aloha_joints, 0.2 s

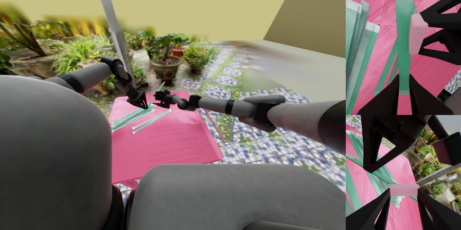R joints -51 20 -68 -82 7 -13 -11, 543 170 134, 31 92 -26, 73 -5 68, 43. L joints -52 55 -39 -95 65 79 -31, 493 219 117, 0 -45 -89, -43 -81 40, 16. Torso joints 280. Base. Camera 67 62 500, 69 -1 -73, 0 -100 1
[-0.905, 0.961, -0.679, -1.650, 1.138, 1.387, -0.537, 0.18, -0.890, 0.342, -1.191, -1.430, 0.123, -0.224, -0.190, 0.48, 0.280, 0.000, 0.000, 0.000]

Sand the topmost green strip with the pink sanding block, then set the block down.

[-0.899, 0.964, -0.678, -1.666, 1.162, 1.380, -0.517, 0.00, -0.888, 0.335, -1.155, -1.381, 0.123, -0.250, -0.222, 0.00, 0.280, 0.000, 0.000, 0.000]
